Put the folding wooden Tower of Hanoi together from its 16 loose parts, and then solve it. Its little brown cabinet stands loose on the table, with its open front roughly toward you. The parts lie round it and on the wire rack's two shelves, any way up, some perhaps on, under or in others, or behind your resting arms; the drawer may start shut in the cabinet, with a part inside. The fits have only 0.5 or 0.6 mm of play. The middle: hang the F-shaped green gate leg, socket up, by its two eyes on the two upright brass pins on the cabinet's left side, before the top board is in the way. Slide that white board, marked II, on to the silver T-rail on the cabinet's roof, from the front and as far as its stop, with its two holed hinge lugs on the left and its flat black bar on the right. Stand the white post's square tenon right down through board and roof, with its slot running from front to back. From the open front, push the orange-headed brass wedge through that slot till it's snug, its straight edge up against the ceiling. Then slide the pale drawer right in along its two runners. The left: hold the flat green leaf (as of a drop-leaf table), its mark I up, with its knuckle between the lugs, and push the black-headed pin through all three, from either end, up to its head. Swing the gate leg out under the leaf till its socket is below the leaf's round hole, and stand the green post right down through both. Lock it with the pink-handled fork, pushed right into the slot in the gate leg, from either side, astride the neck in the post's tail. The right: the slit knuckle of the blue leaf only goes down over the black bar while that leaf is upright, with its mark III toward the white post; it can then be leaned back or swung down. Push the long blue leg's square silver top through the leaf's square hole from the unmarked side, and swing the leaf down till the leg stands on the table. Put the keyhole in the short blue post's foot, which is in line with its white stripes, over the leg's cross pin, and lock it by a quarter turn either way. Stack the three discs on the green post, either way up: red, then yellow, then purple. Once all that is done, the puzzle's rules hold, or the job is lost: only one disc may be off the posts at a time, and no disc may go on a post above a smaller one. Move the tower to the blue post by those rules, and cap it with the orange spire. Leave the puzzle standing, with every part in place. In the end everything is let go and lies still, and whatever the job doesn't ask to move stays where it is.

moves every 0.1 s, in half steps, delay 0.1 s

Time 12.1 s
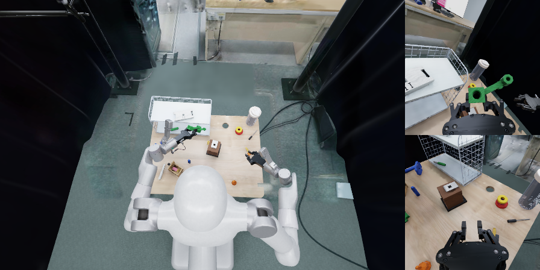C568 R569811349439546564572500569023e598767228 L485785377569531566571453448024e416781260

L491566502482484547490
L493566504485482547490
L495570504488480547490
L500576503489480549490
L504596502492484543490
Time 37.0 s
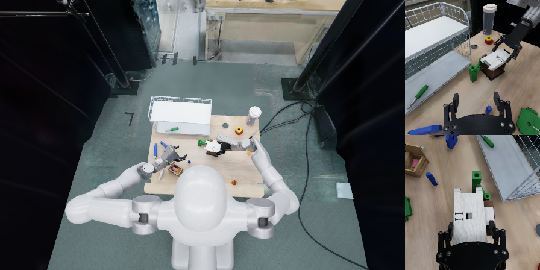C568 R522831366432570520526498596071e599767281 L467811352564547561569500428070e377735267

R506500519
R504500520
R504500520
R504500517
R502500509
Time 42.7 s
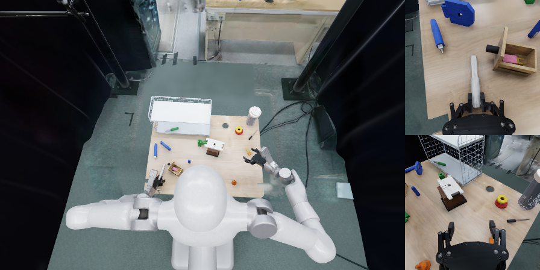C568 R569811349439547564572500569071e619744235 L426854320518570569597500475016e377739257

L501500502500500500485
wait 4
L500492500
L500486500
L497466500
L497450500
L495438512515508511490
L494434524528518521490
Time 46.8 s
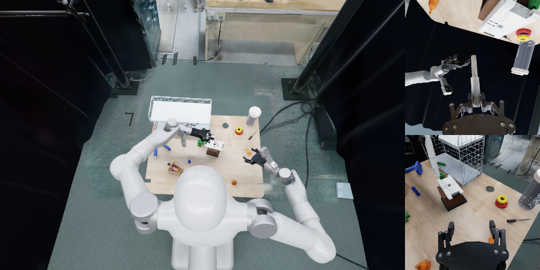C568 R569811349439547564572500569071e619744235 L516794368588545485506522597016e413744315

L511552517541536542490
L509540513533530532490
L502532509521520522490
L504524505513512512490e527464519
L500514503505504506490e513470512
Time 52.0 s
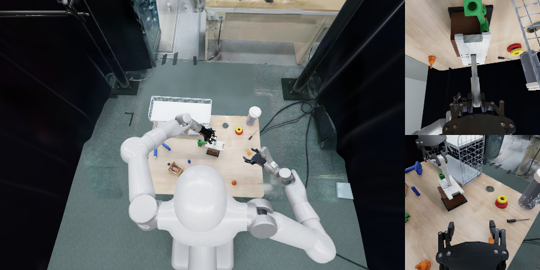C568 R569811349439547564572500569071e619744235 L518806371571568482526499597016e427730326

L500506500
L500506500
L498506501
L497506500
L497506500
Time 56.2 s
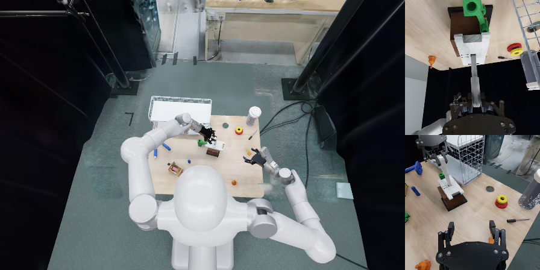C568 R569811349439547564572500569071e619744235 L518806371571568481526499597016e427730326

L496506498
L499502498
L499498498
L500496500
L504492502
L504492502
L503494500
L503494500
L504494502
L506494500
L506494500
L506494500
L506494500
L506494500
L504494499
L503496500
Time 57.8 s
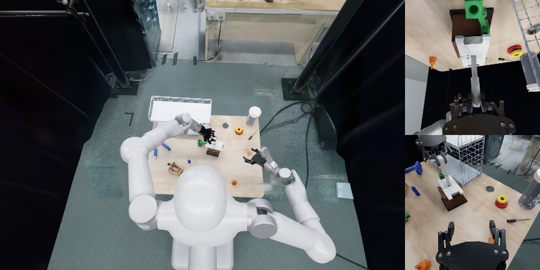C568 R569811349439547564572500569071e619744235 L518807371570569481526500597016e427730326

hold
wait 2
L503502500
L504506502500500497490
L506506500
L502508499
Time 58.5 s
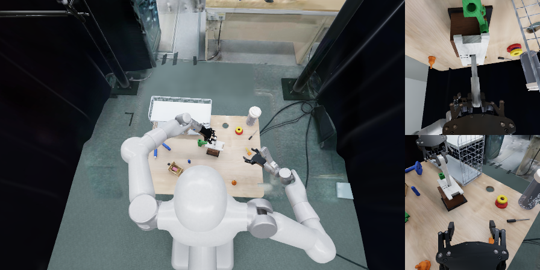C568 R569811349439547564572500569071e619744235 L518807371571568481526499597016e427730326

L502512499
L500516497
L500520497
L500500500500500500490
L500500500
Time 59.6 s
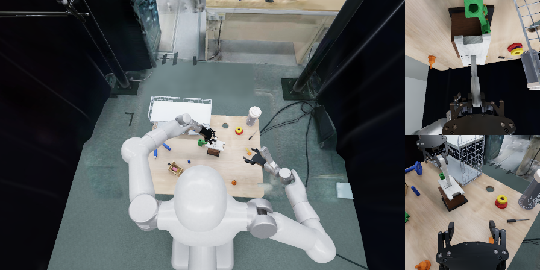C568 R569811349439547564572500569071e619744235 L519807371571568481526499596016e427731326

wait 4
L497506500
L497510500
L498512501
L498514501
L499514498
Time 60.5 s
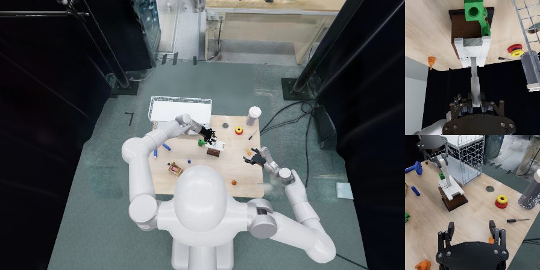C568 R569811349439547564572500569071e619744235 L519809371571568481526499597016e428731326

L499512498
L497510497
L497506497
L497506497
L497506497
L497506497
L497506497
L497506497
L497504497
L499504498
L499504498
L497504497
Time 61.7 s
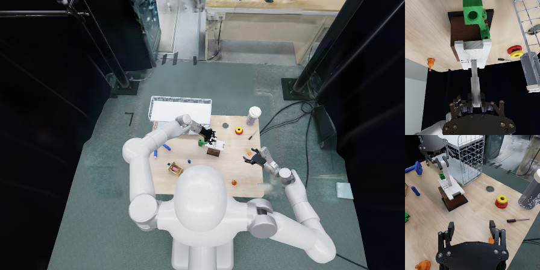C568 R569811349439547564572500569071e619744235 L519810371571568482526499597016e428732326

L497502497
hold
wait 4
L500504500
L501506502
L501512502
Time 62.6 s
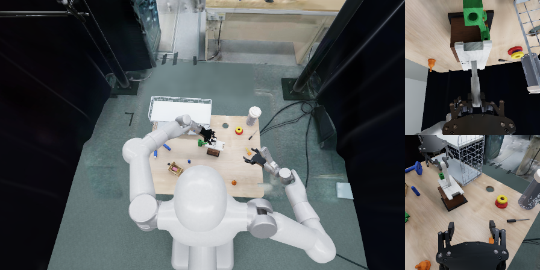C568 R569811349439547564572500569071e619744235 L518811371571568481526499597016e429733325

L501516502
L501518502
L503518500
L504514502
L504516502
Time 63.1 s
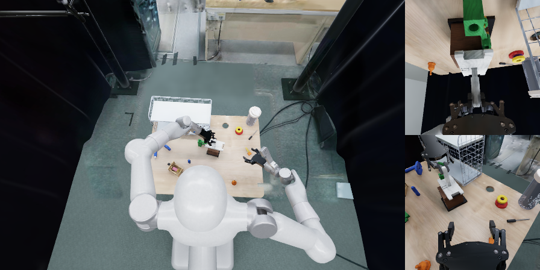C568 R569811349439547564572500569071e619744235 L518815371571568481526500597016e430735325

L504518502
L501518502
L503518503
L503514503
L503506503
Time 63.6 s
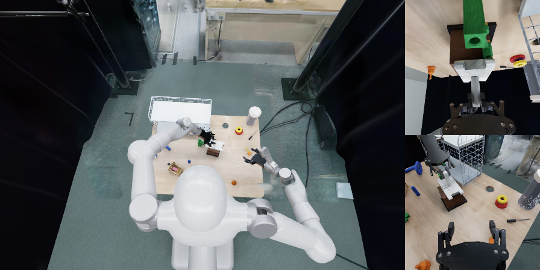C568 R569811349439547564572500569071e619744235 L518820371571568481527500596016e432737325

hold
hold
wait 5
L504502502500500500518
L504502502500500500518
L501500502500498500515
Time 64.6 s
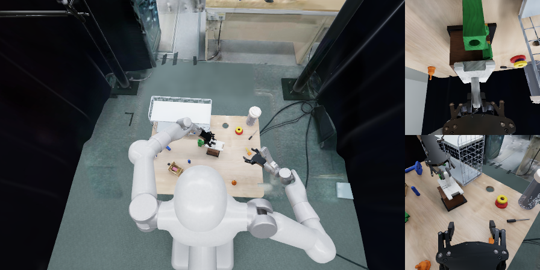C568 R569811349439547564572500569071e619744235 L518821371570568480527500596030e433738325

L504494505
L504494505
L505494506
L505494506
R497482503502500499469 L501488507
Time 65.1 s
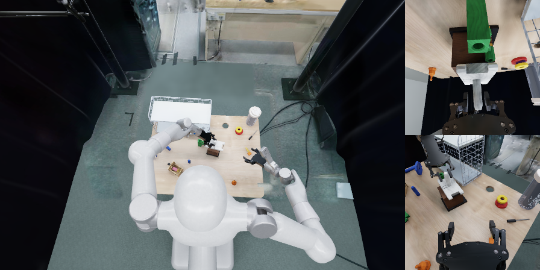C568 R569811349439547564572500569071e619743235 L518821370570569480526501596033e432738325

R497464505503500497469 L495482510
R490468516520488480480 L479468513
R482480526535476465500 L468456514
R464490528541462462500 L472438519497488479500
R455496528541454465500 L482426518492478460500
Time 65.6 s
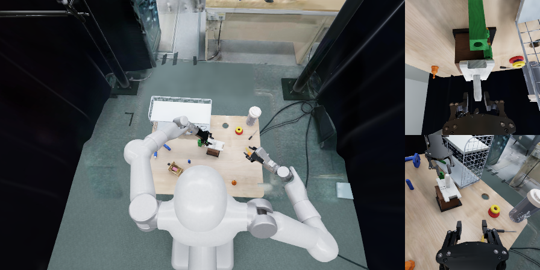C568 R565806353438546563557471577041e620743239 L512813372574565481524500597033e426737323

R453502525540448466500 L500412518482464442500
R450502524541444468500 L524398522477454430500
R449504520539438469500 L515400527475450427500
R450506516539434469500 L498404531473448428500
R461508512538434470500 L471418537469446432500
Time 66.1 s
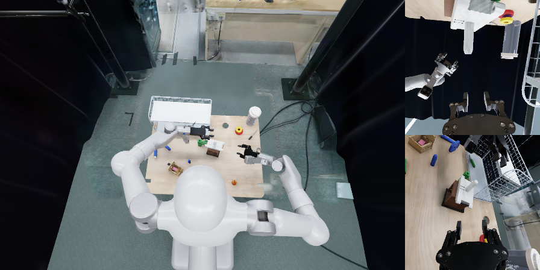C568 R552810354423549540497434575041e618751253 L514790378599510510488517598033e411746312

R468512509533434471500 L459428538465446435500
R482516507531436468500 L440446541462444437500
R489518509530436467500 L430456538460446437500
R499516508524444469500 L418476536455448441500
R503512510520452475500 L412486533454448442500
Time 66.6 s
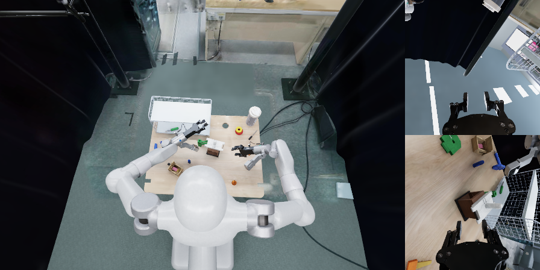C568 R549817353425566508441429539041e613756271 L498776388575471559468563571033e402758296

R511512509516460479500 L406506525449452443500
R511514509513466478500 L406520517445456442500
R532510512510472475500 L409536507443460446500
R526502515510476481500 L415544496442464447500
R524502513511478482500 L424554488443470449500e490520435
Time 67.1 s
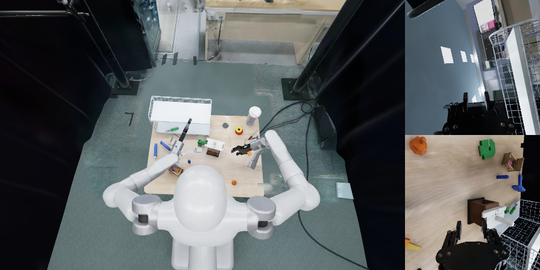C568 R551822353438578494422439511041e614745286 L475784391532485593492598519033e399764281

R523504512511478482500 L433556480446474449500e491518437
R530510514510472475500 L444562471444480450500
R538514517512466471500 L455562465446486452500
R543508526514462467500 L468558459449490452500
R550510528514462464500 L475556453451492452500
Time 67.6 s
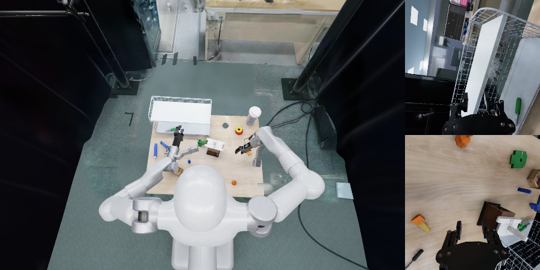C568 R561826355461591488411459482041e612735296 L463800383519523595537588471033e394765268

R553510531513462463500 L486552449453498451500
R557512530513462463500 L490550445454500452500
R564522535513462457500 L496538440457504453500
R571532537512464456500e465474543 L505532435457508450500e480478454
R544554523508478475500e464488538 L511520430460510450500e481474453
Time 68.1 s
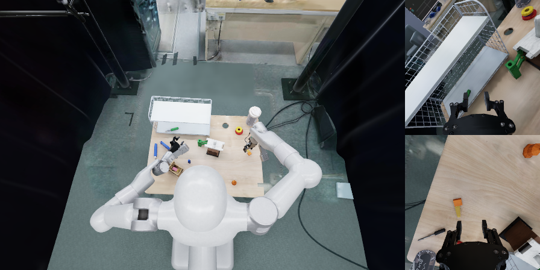C568 R577833363500600492414496449041e606729305 L464812367539548578566544440033e389760257

R523564515503494492500 L516510423462510449500
R510556499 L511498436471510457500
R505542493 L507492452477508464500
R502520496 L498490473485504479500
R502508496e491488511 L491490489494502490500
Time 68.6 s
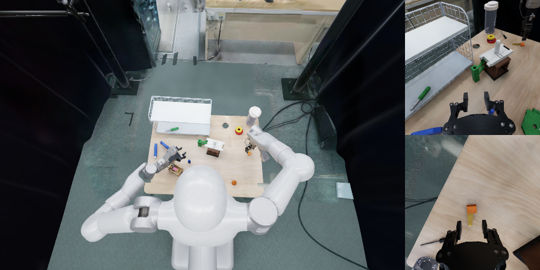C568 R580843365504600494415500447041e601730310 L467813352562548562570502428033e385753250

Re492486509 L494490500
R504496505 L496498501
L497498503
L497498503
L498498504
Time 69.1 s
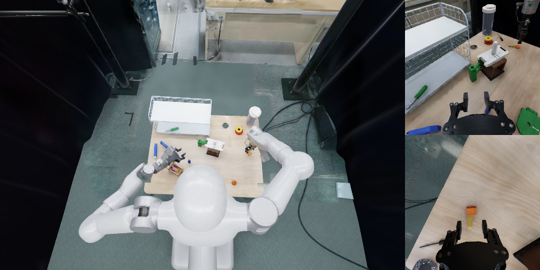C568 R581844364504600494415500447041e600729311 L467812352564547561569501428033e384752250

L498498504
L498498504
L498498504
L498498504
L498498504
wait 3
R500512500
R499524498499498498500
R500538494
R499546493
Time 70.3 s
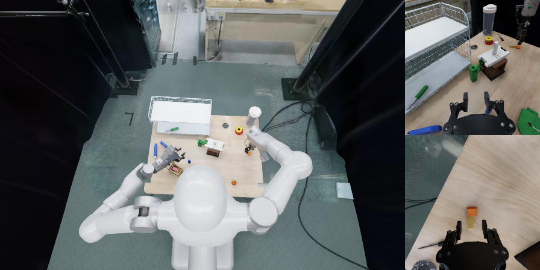C568 R580847365504600494416500446041e598730312 L467811352564546561569501428033e384752250

R502542493
R501536492e481512508
R502524493e485504510
R503512497
R503504503500500500460
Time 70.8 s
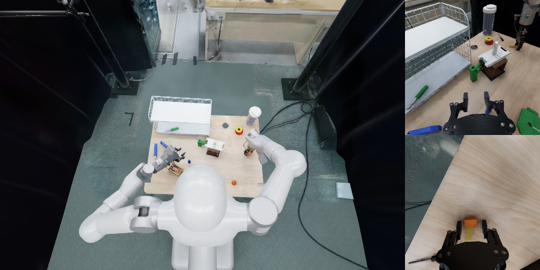C568 R581855364505600493416500446041e594734313 L467811352564546561569501428033e384752250

R500502500500500500460
R502502499500500500473
R500502497498500501478
R500500497498500501478
R502500499500500500478
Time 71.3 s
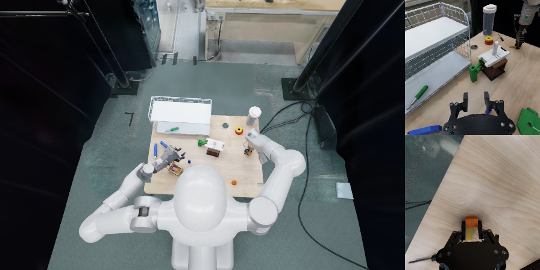C568 R580855364504600493416500446023e594734313 L467811352564546561569501428033e384752250

hold
hold
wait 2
R502494499 L493498495504500507493
R502488499 L485498492507500515493
R501466502 L470504499519502534495
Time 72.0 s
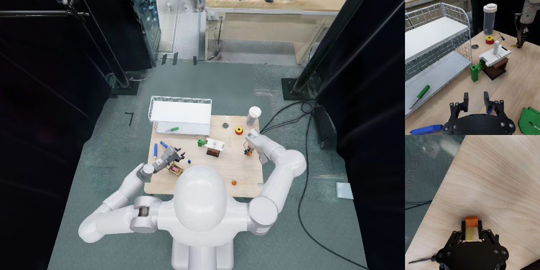C568 R581854363504600493416500446023e596732313 L465811352561548563569506428028e383751250

R500450503 L461512510527502548500
R495428510504502505490 L466506516530502551500
R488416510506502508490 L472500519531504552500
R458408531525508526490 L477492522534506550500
R428406548542512546490e575458434 L480490523533506548500
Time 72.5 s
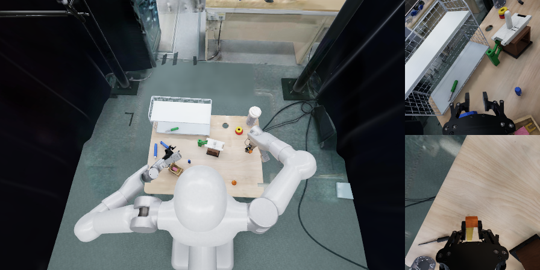C568 R575837366495600500415496447023e604725307 L455812357539551576553556436027e382748251

R418414546545520553490e571478423 L485486523533506545500
R416422543544524552490 L490482525533508542500e510518505
R417436532536528548490 L494482524532510541500
R423448521530530545490 L495482522532510541500
R426456515525530542490 L503478521533512542500
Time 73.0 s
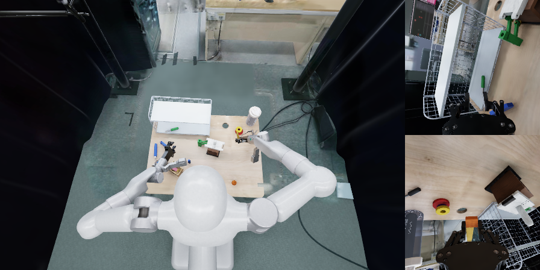C568 R553817378458580542412474461023e617723293 L452808364526539588518588456027e383751254

R430462510521530540490 L507478520533514542500
R433464510515534540490 L511476519534516540500
R434468506512536539490e500540484 L513476518535516538500
R435470500508536540490e495546491 L520476514538518539500
R433478492501536544490 L525476510538522539500
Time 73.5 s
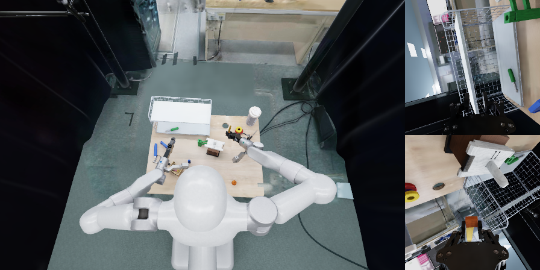C568 R537806383452554569417447484023e618730289 L455801369528518594478597488027e384753258

R428482490492540546490 L531478508537524540500
R423480490487542550490 L533478508539524540500
R412482480479540555490 L542480503541528539500
R408488476471538559490 L547484499541532539500
R407490471467530557490 L554490493540534537500
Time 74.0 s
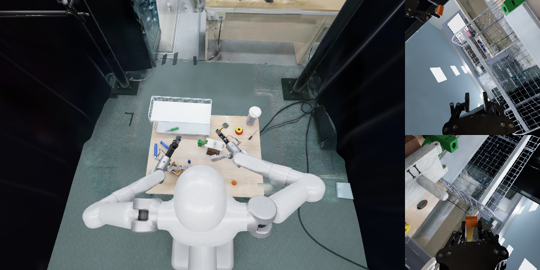C568 R519800381460544580451416522023e612742291 L465795370548498587447579531027e386755263

R407492468463522555490e461570497 L556494489541536536500
R412488467462516554490e465564490 L555498487536532530500e516518518
R412488465460510555490 L548502491528526524500e517518517
R419486479468504543490 L536502499519518516500
R428484496478500532490 L524502506512514511500
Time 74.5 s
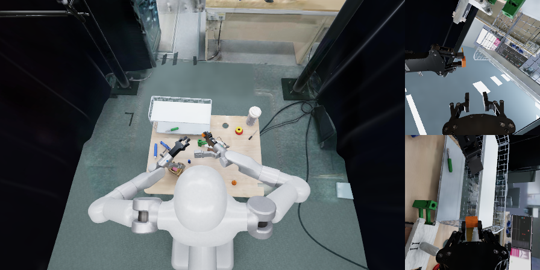C568 R498797374448549570496416554023e604755291 L477794368570489570443551565027e388758268

R451488507489500518490 L513502502507508505500
R470490515 L504500499
R486496512 L503502497
R495494507 L503502497
L503502497
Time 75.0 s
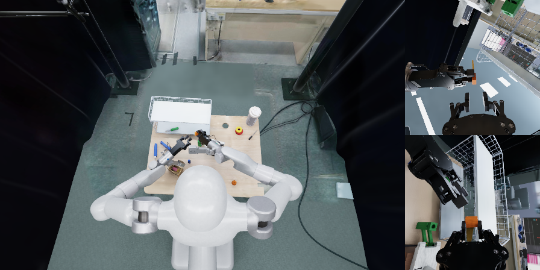C568 R491795376445548568502419559023e599758294 L478794369572489568444548568027e390759270

L503500495
L503500495
L503502495
L502502496
L502502496
L502502496
L502502496
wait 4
L511500509
L521498519
L532494531
L535494535
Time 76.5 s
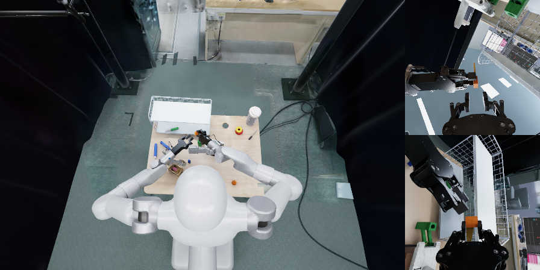C568 R491795376445548568502419559023e599758294 L483794372573489567444548568027e392761273

L532494531
L525494526
L516496518
L512498514
L505500509498500501474
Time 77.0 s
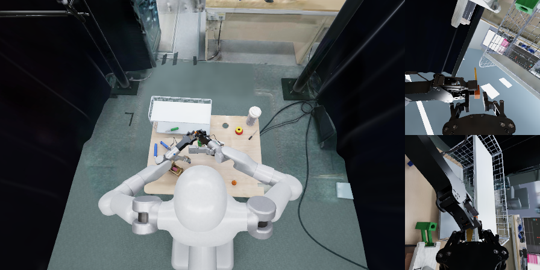C568 R491795376445548568502419559023e599758294 L488793376573489567445548568021e395764276

L501500504498500501474
L500498503500500500485
L501498502500500500492
L501498502500500500492
L500498500500500500492
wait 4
R500502500500500500514
R500502500500500500513
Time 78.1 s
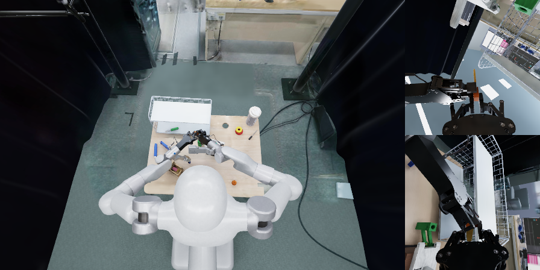C568 R491795376444548568502419559024e599758294 L488793376573490567444548568009e395764276

R500502500500500500511
hold
R497502497
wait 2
R502498493
R507494489
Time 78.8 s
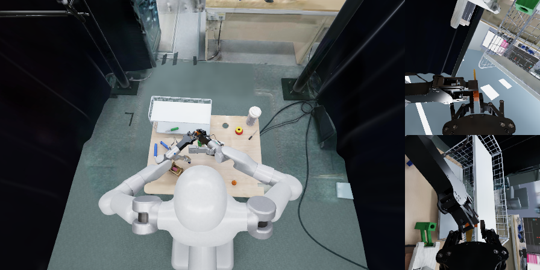C568 R491795376444548568502419558034e600758293 L488793376573490567444548568009e395764276

R517486480
R526478472
R534472463
R539470456
R554506467488502502500 L500484497
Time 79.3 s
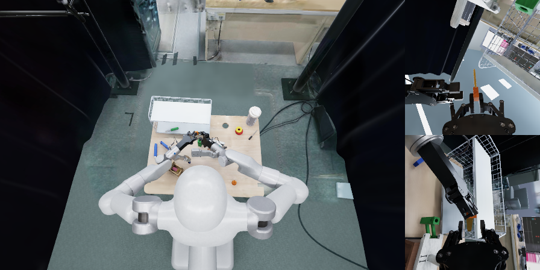C568 R497789368444548568502419559034e606755288 L488793376573490567444548568009e394763276

R565540481477504507500 L500468494
R579572501462508511500 L497432484
R585588514454508513500 L495404473499500498492
R586588521446510514500e509502479 L492394462490504495492
R585582520441512517500e498510491 L489402457478506493491
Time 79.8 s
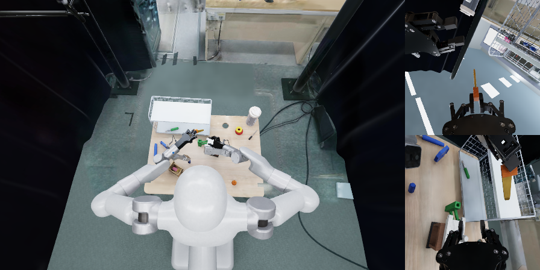C568 R514806366440563549512446583034e612751282 L487775372573490567446552567009e388754273

R565566515440512519500 L488420458471508491492
R550554515442512518500 L491436458467512489492
R521528516453510516500 L490452461464516489492
R504512517464508513500 L492458462463516487492
R492504512478504508500 L493466461461518486492
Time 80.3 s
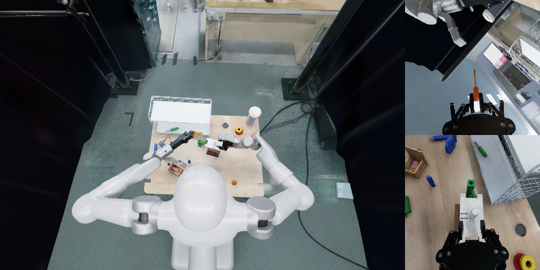C568 R524819368433571520525496597034e609754285 L485758361581503559463579548009e378738268

R490504513488502505500 L493472458459522483492
R491502505 L493484458456526479492
R495498504 L493492458454526476492
R498496501 L492504460454526474492
L493512458453528472492
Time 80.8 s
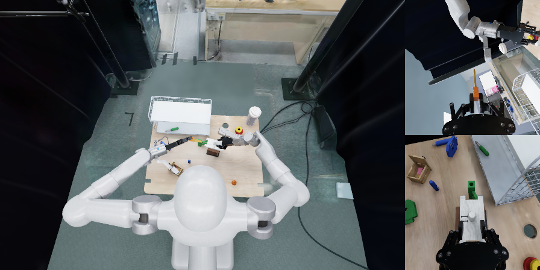C568 R523820369432571518526500597034e606755288 L484755350592504538488597520009e376733267

L499530459446528464491
L503540458444526459492e521564509
L509564455438524455492e531582508
L514576454433522452492
L519594458427514452492
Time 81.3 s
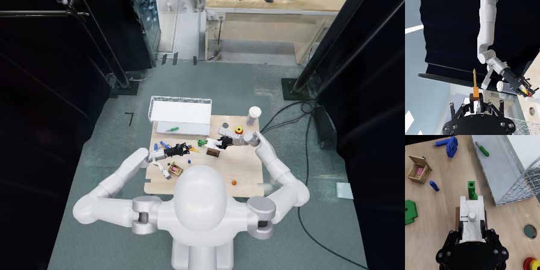C568 R523819369431571518526500597034e606755288 L485766339596481518525591467009e381745268

L523604462426506456492
L530612464425498461492
L532616467425494467492
L533612471428490474492
L535606476435486482492
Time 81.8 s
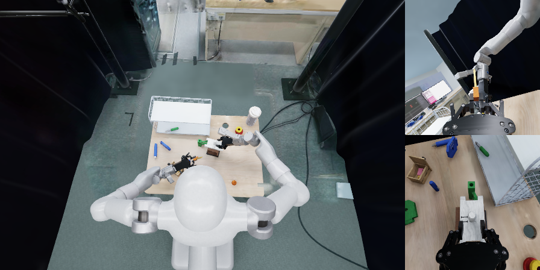C568 R523819369431571518526500597034e606755288 L491792334585467542552539424009e391762267

L537604482436482489492
L538604483434480493492
L542604488433476499492e527530461
L549604493433474505492e532534454
L547590499438472508492
